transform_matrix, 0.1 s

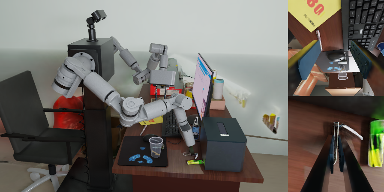R 576 -283 20, 31 7 -95, 21 -98 -1, 5. L 394 77 173, -5 -36 -93, 99 -14 0, 48. Camera 446 -1434 743, -10 93 -34, 99 10 0
right matrix: 0.928 0.212 0.306 0.576 0.199 -0.977 0.074 -0.283 0.315 -0.008 -0.949 0.020; gripper: 0.005
left matrix: 0.132 0.990 -0.055 0.394 0.922 -0.143 -0.360 0.077 -0.365 -0.003 -0.931 0.173; gripper: 0.048

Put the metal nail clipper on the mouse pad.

right matrix: 0.927 0.213 0.308 0.576 0.200 -0.977 0.075 -0.283 0.316 -0.008 -0.949 0.020; gripper: 0.000
left gripper: 0.049
